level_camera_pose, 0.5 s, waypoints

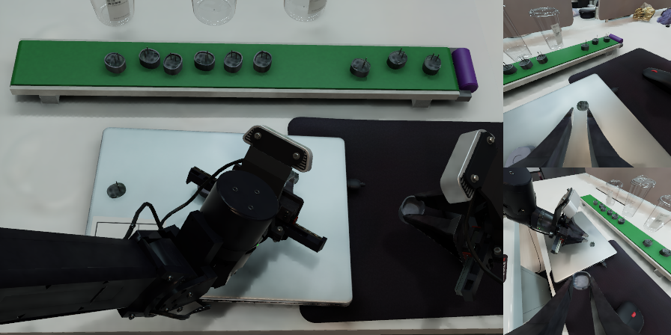R 207 584 278, -74 54 40, 48 2 88, 27. L 69 661 351, 45 48 75, 86 0 -51, 22. Camera 724, 4 87 49, 100 -5 0
R552646319426554540548502588027 L517665338545548575586500449022

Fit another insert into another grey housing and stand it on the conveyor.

R552646319426554540548502588000 L520670343546548575585500448023
